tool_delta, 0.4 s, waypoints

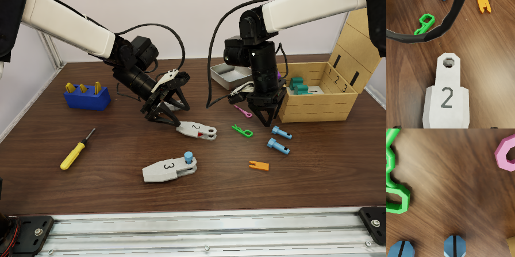R 189 408 497, 23 96 -17, 57 0 82, 35. L -47 396 508, 76 59 -26, -33 1 -94, 63. Camera 454, -2 66 75, 100 3 0

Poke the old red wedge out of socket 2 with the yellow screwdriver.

R578424433502561482536 L482559427534490458501
